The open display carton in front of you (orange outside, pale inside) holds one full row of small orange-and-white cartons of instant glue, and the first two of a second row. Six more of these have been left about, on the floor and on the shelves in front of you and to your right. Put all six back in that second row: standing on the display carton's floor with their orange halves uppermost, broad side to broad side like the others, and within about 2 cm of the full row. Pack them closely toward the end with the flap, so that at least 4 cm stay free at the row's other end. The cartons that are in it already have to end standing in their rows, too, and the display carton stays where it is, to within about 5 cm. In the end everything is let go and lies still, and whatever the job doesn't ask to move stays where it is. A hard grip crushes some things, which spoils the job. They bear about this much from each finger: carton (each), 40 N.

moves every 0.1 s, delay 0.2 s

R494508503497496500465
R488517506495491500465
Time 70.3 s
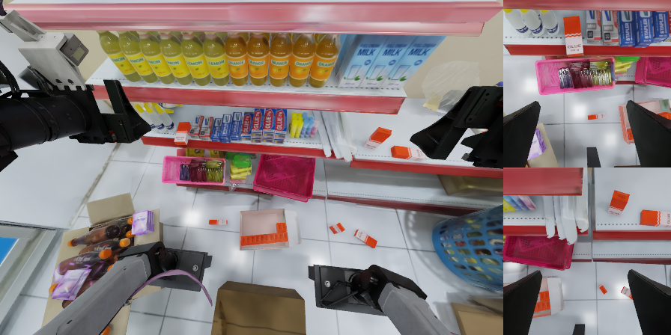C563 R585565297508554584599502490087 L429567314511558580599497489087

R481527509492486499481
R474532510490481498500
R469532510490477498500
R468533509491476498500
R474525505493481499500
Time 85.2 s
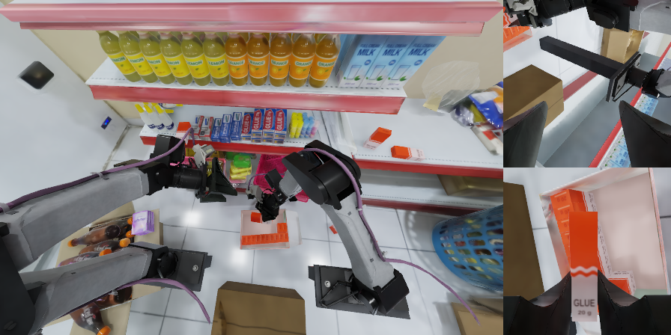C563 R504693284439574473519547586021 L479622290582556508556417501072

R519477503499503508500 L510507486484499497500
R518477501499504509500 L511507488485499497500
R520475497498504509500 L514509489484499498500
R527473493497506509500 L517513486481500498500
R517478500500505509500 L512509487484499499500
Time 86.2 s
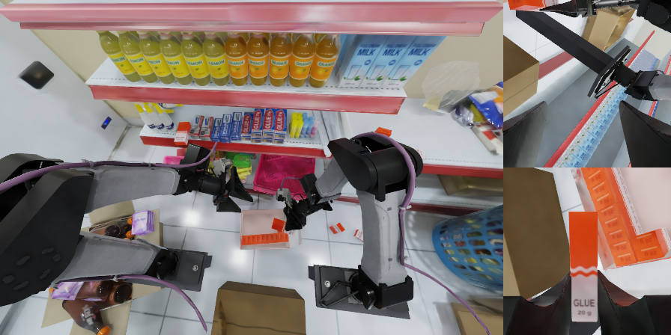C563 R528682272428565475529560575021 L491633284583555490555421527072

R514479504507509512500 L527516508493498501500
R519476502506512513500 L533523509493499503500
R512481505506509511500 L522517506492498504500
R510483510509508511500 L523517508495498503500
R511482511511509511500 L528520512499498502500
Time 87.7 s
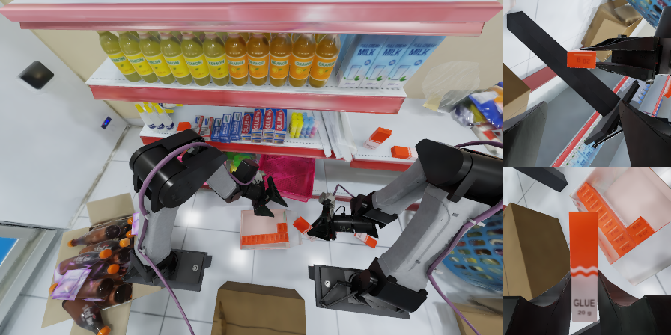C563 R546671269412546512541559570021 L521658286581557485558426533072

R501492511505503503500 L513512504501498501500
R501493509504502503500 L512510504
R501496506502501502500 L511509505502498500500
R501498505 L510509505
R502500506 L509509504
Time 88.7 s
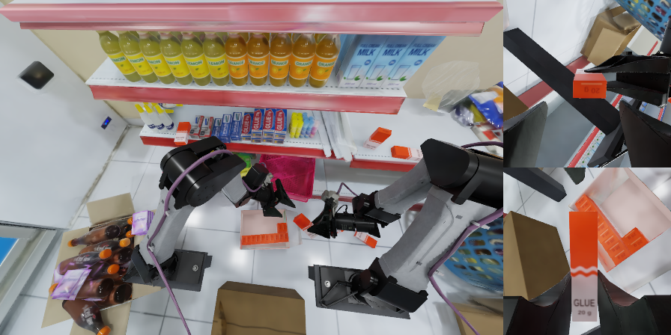C563 R546669272411543516540557572021 L528664287582556489557423531072

L503503504
L503503504
L502503502
L501503501
hold
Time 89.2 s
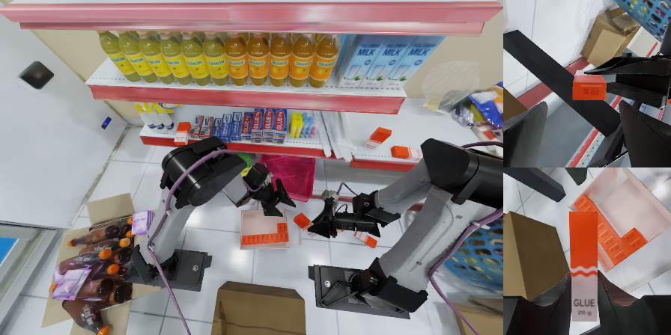C563 R546669272411543516540557572021 L529664288582556489556423531072

hold
hold
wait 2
L509500493501501500500
L516501488
L518501487501502499500
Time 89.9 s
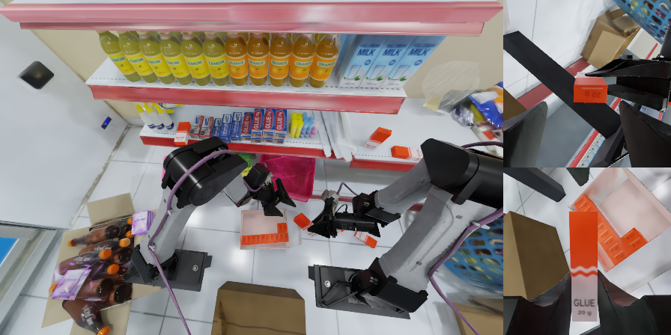C563 R546669272411543516540557572021 L530665287582556489557424531072

L515503489
L511503493
L509503494
L508502495
L508502497
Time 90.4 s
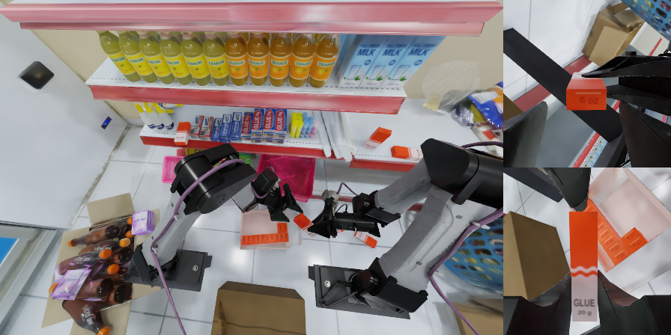C563 R546669272411543516540557571021 L536665282582556487557423528072

L507502497
L507502497501499500500
L507502496
L505501498
L503500500501499500494
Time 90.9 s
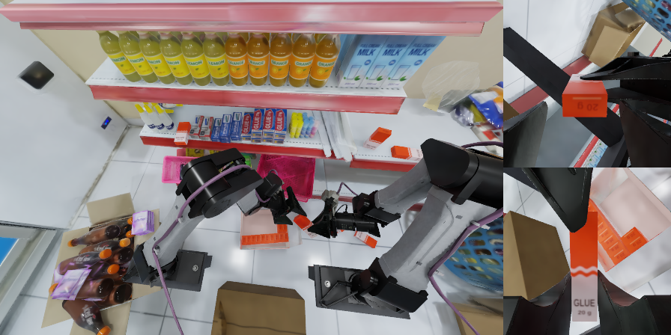C563 R546669272411543516540557571021 L539666279582556488557423528072

L501500502501499500494
L501500503501499499488
L501499502501500499488
L500500501500500500488
L500500501500500500488
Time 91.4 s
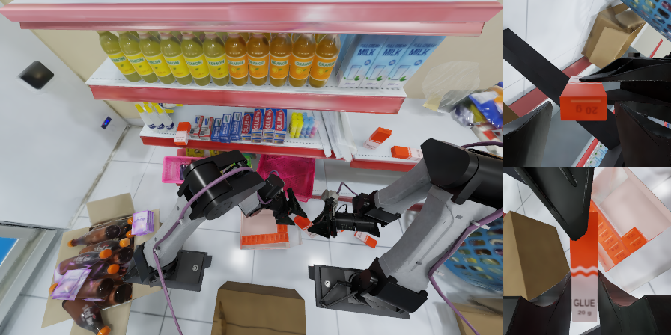C563 R546669272411543516540557571021 L540667279582556488557422528057

L499500501500500500488
L499500501500500500488
L499500501500500500488
L499500500500500500488
L499500500500500500494
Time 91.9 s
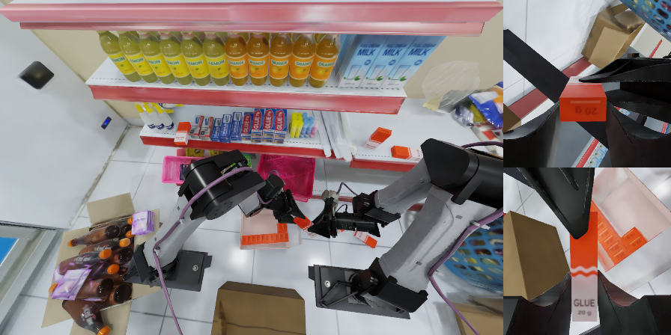C563 R546669272411543516540557571021 L540667279582556489557422528041

L499500500500500500494
L499500500500500500494
L499500500500500500504
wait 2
R500500499500500500525
R500500499500500500525
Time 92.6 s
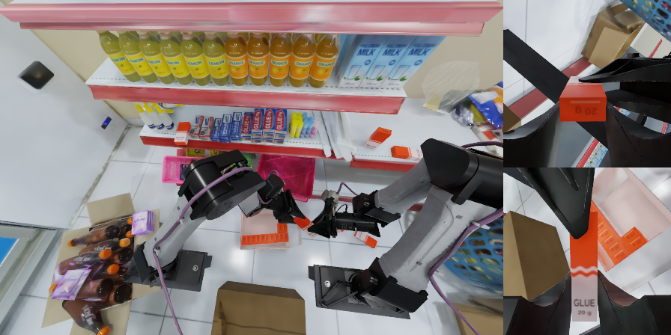C563 R546669272411543516540557571021 L540667279582556489557422528040

R500500499500500500517
hold
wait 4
R503498500
R505495500
R511492504
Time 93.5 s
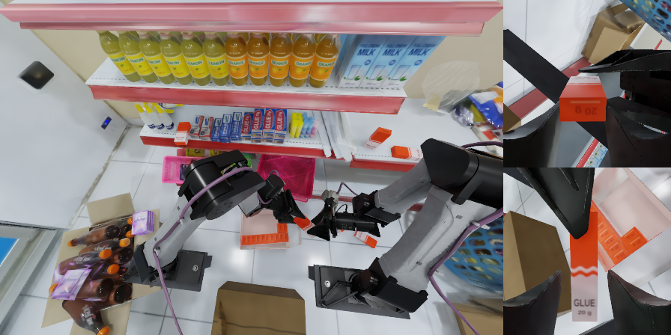C563 R546668271411543515540559570045 L540667279582556489557422528040

R517491509504500498500
R524487512507500496500 L497503499504503501500
R528485513508499496500 L494505499508505501500
R536495514509497491526 L492507498511507502500
R543507514511496487526 L491509498513509502500
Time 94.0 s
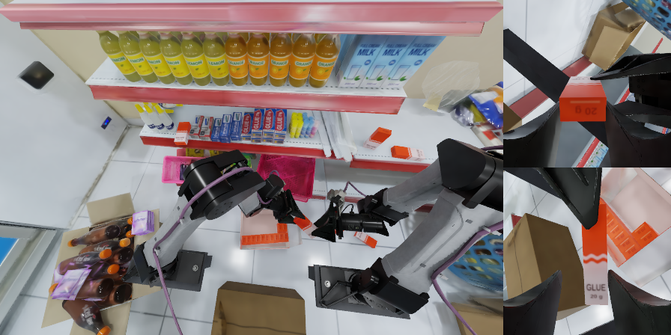C563 R551662270410540515539564566046 L540667279582556488557422525040

R545513511510495485514 L492507499513509502500
R544518507507494484500 L493506499515509501500
R543524503505494484500 L492506500515510501500
R542528500503494484500 L492506501516510501500
R529522497501495489500 L495503501512508500500
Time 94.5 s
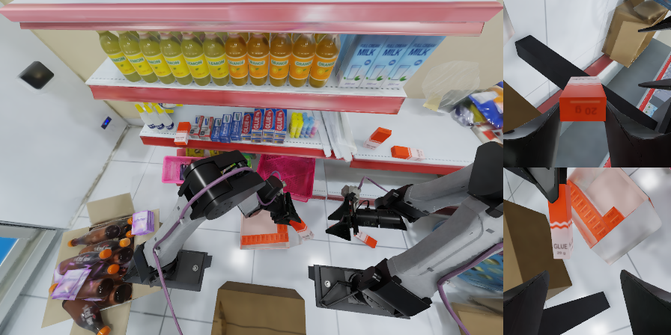C563 R567666274416552517547551572071 L536671277579560487561421507040

R528523496501495489500 L496502502513508500500
R532527498501496488500 L494503502513509501500
R538532498501497486500 L493505501515510502500
R528523497500497490500 L496501502512507500500
R526524496499497490500 L497501503512508500500
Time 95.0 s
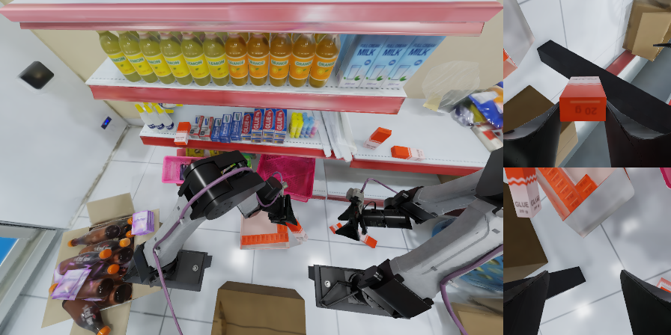C563 R577674274423562516551544574071 L533674276577563487562422491040

R529528497500497489500 L496501503513508500500
R535534497500497488500 L495502503515510500500
R525524496499497491500 L497500504512508500500
R525525496500497491500 L497501504512508500500
R528529497500497489500 L496501504513509500500
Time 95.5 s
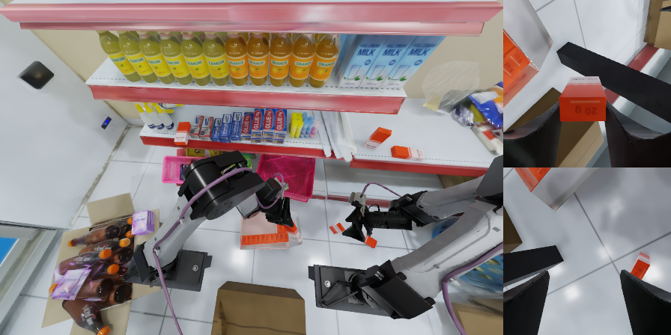C563 R588684273431571515555537575071 L531676276574566487561425475040

R534536497500498488500 L495502503515510501500
R524525496499498491500 L496501503512508501500
R524524495499497491500 L497501503512508501500
R528527496500497489500 L498500503513510500500
R535533496501497487500 L496502502515511501500
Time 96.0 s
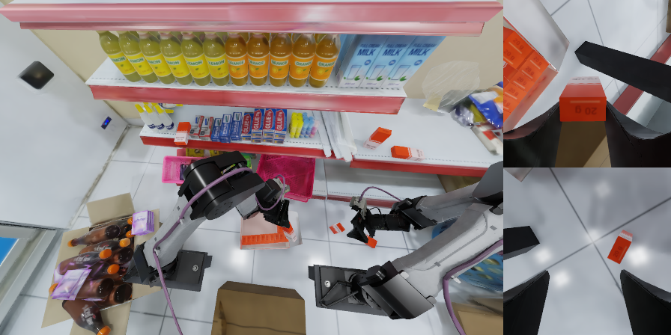C563 R598695273441579514557530576071 L528679277572569489559431458040

R525524494499498491500 L498500501512509500500
R525523494499497491500 L498500501512509501500
R530527495500497489500 L498500500512510501500
R536532495500497487500 L497502500514512501500
R525523494499498491500 L499499500511510501500
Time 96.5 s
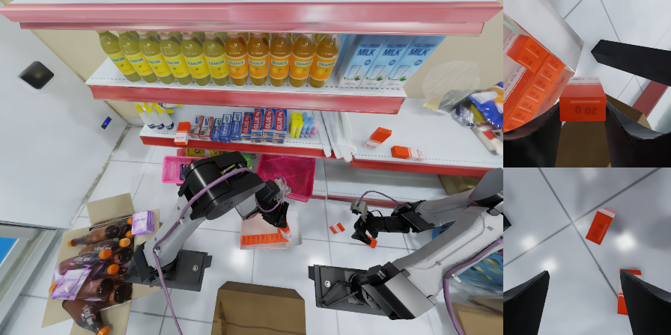C563 R609705272452586515559520578071 L525682278570571490555438444040

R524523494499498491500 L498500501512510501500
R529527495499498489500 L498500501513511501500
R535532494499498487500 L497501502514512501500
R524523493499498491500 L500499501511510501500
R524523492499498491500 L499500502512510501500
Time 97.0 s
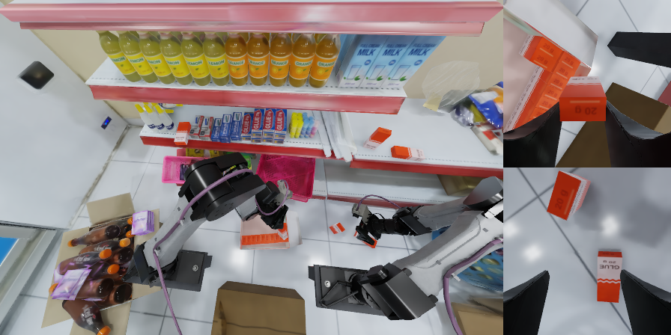C563 R620716272464592515560511579071 L523684278567574491549448430040

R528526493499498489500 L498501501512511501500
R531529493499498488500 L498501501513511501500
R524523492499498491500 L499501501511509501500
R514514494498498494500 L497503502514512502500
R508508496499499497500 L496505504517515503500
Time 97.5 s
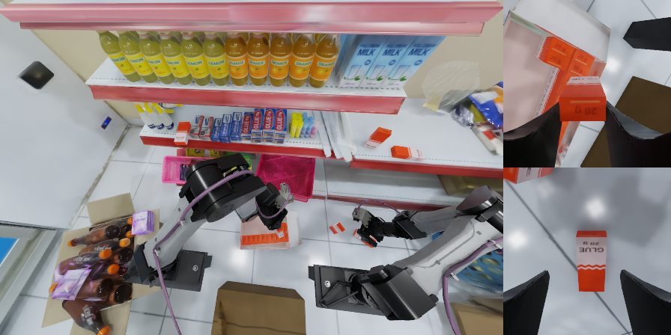C563 R629725270475596515560503580071 L521686278564576493541458419040

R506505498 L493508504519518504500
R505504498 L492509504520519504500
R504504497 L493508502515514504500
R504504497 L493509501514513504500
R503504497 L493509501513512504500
